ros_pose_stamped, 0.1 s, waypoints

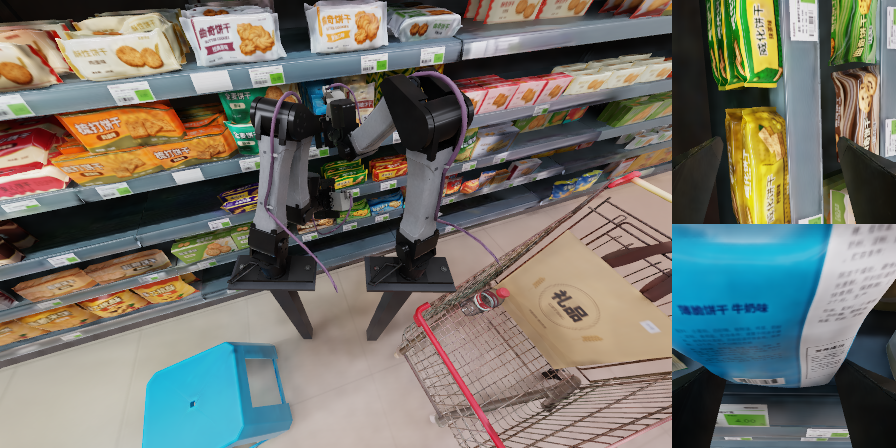R 456 48 22, 92 32 -22, 33 -95 1, 78. L 327 64 -152, 74 -45 -49, -60 -15 -78, 86. Camera -259 8 441, 61 2 -79, 1 -100 -1
right_pose: {position: {x: 0.4560, y: 0.0481, z: 0.0221}, orientation: {x: -0.770, y: -0.131, z: -0.616, w: 0.101}}
right_gripper: {position: 0.0784}
left_pose: {position: {x: 0.3267, y: 0.0636, z: -0.1516}, orientation: {x: -0.581, y: 0.638, z: -0.485, w: 0.142}}
left_gripper: {position: 0.0861}

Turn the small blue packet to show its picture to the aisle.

right_pose: {position: {x: 0.4606, y: 0.0508, z: 0.0324}, orientation: {x: -0.760, y: -0.126, z: -0.629, w: 0.106}}
right_gripper: {position: 0.0711}
left_pose: {position: {x: 0.3260, y: 0.0637, z: -0.1524}, orientation: {x: -0.584, y: 0.637, z: -0.483, w: 0.144}}
left_gripper: {position: 0.0870}
